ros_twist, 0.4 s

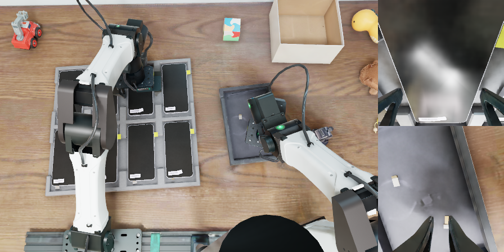R 290 -178 42, 36 -6 -93, -22 -98 -2, 19. L 424 175 20, -12 -1 -99, 6 -100 0, 91. Camera 18 15 885, 33 1 -94, 0 -100 -2

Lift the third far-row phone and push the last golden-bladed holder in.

right_twist: {linear: {x: -0.027, y: 0.006, z: -0.006}, angular: {x: -0.17, y: -0.65, z: -0.05}}
right_gripper: {position: 0.020}
left_twist: {linear: {x: 0.000, y: 0.000, z: 0.000}, angular: {x: 0.00, y: 0.00, z: 0.00}}
left_gripper: {position: 0.092}
